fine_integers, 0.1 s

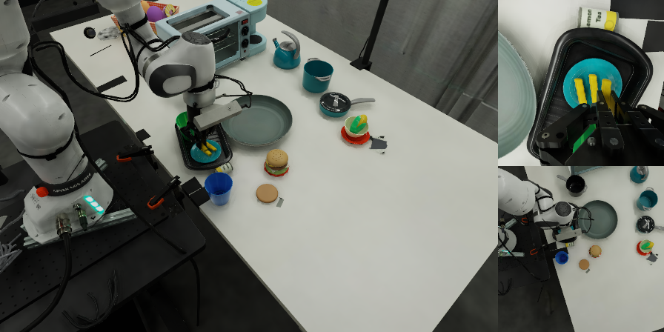R 354 -23 55, -10 0 -99, -99 1 10, 12. Camera 44 -638 791, 39 48 -78, 78 -63 0
35398,-2259,5530,21583,-21798,-1078,1152

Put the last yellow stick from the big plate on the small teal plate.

34136,-2506,5461,22912,-20477,-1032,0
